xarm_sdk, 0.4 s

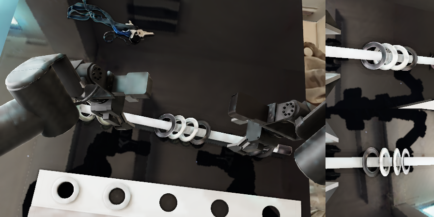R 391 -156 70, 5 43 -90, 99 -11 0, 61. L 409 106 84, 2 -45 -89, -100 0 -2, 61. Camera 144 27 857, 35 0 -94, 11 -99 4
right.set_servo_cartesian([391.1, -156.2, 70.1, 179.8, -25.6, 83.8])
right.set_gripper_position(490)
left.set_servo_cartesian([409.4, 105.6, 83.7, -178.7, -26.9, -90.7])
left.set_gripper_position(488)

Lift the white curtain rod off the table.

right.set_servo_cartesian([392.4, -154.9, 64.9, 179.8, -25.3, 84.8])
right.set_gripper_position(488)
left.set_servo_cartesian([413.0, 94.7, 64.7, -180.3, -24.9, -95.1])
left.set_gripper_position(483)
